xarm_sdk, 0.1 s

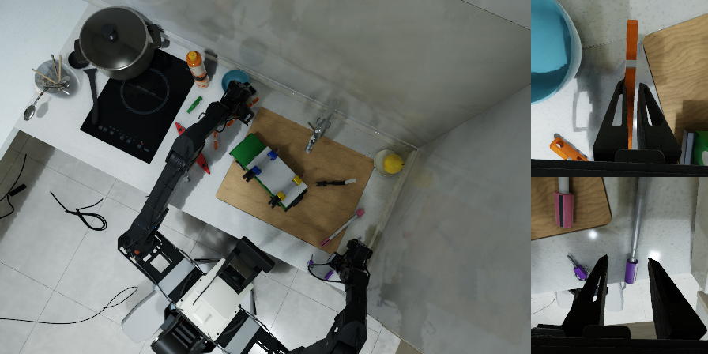R 347 -250 83, 11 4 -99, 2 -100 -4, 34. L 564 370 70, 49 -3 -87, -10 -99 -3, 8. Camera 237 8 1458, 12 10 -99, 65 -76 1
right.set_servo_cartesian([347.4, -250.4, 82.6, -177.9, -6.4, 1.1])
right.set_gripper_position(306)
left.set_servo_cartesian([563.7, 370.0, 70.2, -178.2, -29.6, -6.8])
left.set_gripper_position(71)

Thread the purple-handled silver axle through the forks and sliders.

right.set_servo_cartesian([351.7, -253.5, 70.8, -178.3, -2.9, 0.2])
right.set_gripper_position(291)
left.set_servo_cartesian([563.7, 370.2, 71.5, -178.0, -29.8, -7.0])
left.set_gripper_position(0)
